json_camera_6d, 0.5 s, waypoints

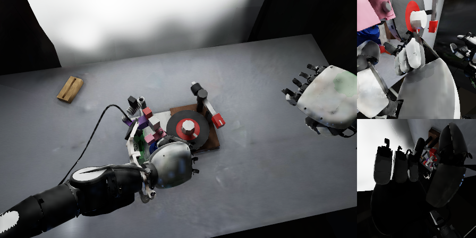R 271 -20 504, -31 34 89, 66 75 -6, 35, tips 43 104 69, 46 44 74, 27 74 4, 40 74 -9, 51 73 -27. L -34 101 600, -1 43 90, 98 -19 10, 9, tips 36 -90 66, 34 -53 68, 12 -75 5, 24 -77 -10, 38 -77 -26. Camera 640, 0 -43 -90
{"right": {"position": [0.271, -0.020, 0.504], "rotation": [0.685, -0.569, 0.455, 0.662, 0.747, -0.061], "gripper": 0.035, "thumb": [0.043, 0.104, 0.069], "index": [0.046, 0.044, 0.074], "middle": [0.027, 0.074, 0.004], "ring": [0.040, 0.074, -0.009], "little": [0.051, 0.073, -0.027]}, "left": {"position": [-0.034, 0.101, 0.600], "rotation": [-0.209, -0.882, 0.422, 0.978, -0.186, 0.095], "gripper": 0.009, "thumb": [0.036, -0.090, 0.066], "index": [0.034, -0.053, 0.068], "middle": [0.012, -0.075, 0.005], "ring": [0.024, -0.077, -0.010], "little": [0.038, -0.077, -0.026]}}

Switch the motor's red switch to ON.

{"right": {"position": [0.272, -0.018, 0.506], "rotation": [0.683, -0.568, 0.459, 0.662, 0.747, -0.061], "gripper": 0.040, "thumb": [0.043, 0.103, 0.069], "index": [0.046, 0.044, 0.074], "middle": [0.027, 0.074, 0.004], "ring": [0.040, 0.074, -0.009], "little": [0.051, 0.073, -0.027]}, "left": {"position": [-0.030, 0.100, 0.600], "rotation": [-0.208, -0.886, 0.414, 0.978, -0.186, 0.095], "gripper": 0.005, "thumb": [0.036, -0.090, 0.067], "index": [0.034, -0.053, 0.068], "middle": [0.012, -0.075, 0.005], "ring": [0.024, -0.077, -0.010], "little": [0.038, -0.077, -0.026]}}
